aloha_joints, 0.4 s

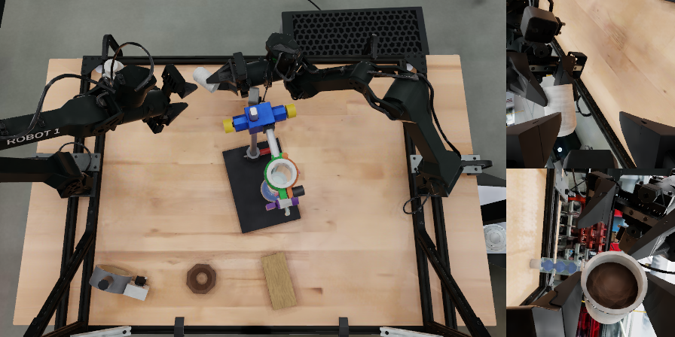R joints -33 137 82 54 -46 -98, 227 102 154, -22 98 -3, -13 0 99, 38. L joints 33 71 36 -2 -2 -92, 193 158 151, 45 -65 -62, -37 49 -79, 57. Camera -160 -3 949, 21 1 -98, 0 -100 -1
[0.582, 1.246, 0.620, -0.034, -0.030, -1.605, 0.72, -0.577, 2.383, 1.435, 0.938, -0.808, -1.704, 0.48]

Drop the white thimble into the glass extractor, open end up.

[0.550, 1.247, 0.608, -0.094, -0.136, -1.666, 0.74, -0.578, 2.336, 1.474, 0.815, -0.772, -1.608, 0.00]
